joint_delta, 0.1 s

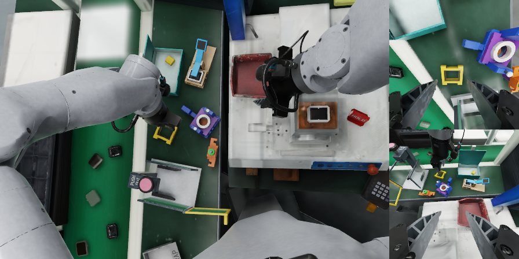R joints 34 -70 -89 -125 97 -24 -5, 308 -97 155, 24 52 -82, 91 -42 0, 48. L joints -3 -74 61 -84 -125 42 10, 341 172 22, -15 14 -98, -67 -75 0, 59. Camera 136 -40 829, 20 15 -97, -31 -93 -21

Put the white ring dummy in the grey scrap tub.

R500500500500500500500501 L435510469386436461578499
